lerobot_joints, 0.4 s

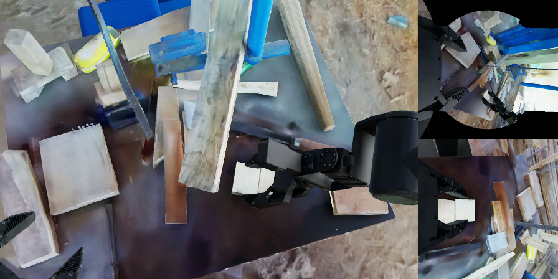R joints -73 -56 108 -114 -56 26 6, 369 -69 18, 15 56 -81, 96 -26 0, 67. L joints 60 27 37 -144 24 22 -40, 277 274 162, 67 -54 -51, -63 -78 0, 102. Camera 166 35 817, 36 -3 -93, -10 -100 0
{"right_j1.pos": -72.6, "right_j2.pos": -55.6, "right_j3.pos": 108.2, "right_j4.pos": -114.1, "right_j5.pos": -56.0, "right_j6.pos": 26.5, "right_j7.pos": 6.5, "right_grip.pos": 62, "left_j1.pos": 59.8, "left_j2.pos": 27.5, "left_j3.pos": 37.0, "left_j4.pos": -143.9, "left_j5.pos": 24.5, "left_j6.pos": 22.1, "left_j7.pos": -39.9, "left_grip.pos": 95}

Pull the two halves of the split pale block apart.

{"right_j1.pos": -73.5, "right_j2.pos": -57.1, "right_j3.pos": 109.6, "right_j4.pos": -111.6, "right_j5.pos": -45.2, "right_j6.pos": 21.3, "right_j7.pos": 20.0, "right_grip.pos": 45, "left_j1.pos": 44.9, "left_j2.pos": 41.8, "left_j3.pos": 21.1, "left_j4.pos": -126.5, "left_j5.pos": 21.8, "left_j6.pos": 7.6, "left_j7.pos": -51.7, "left_grip.pos": 88}
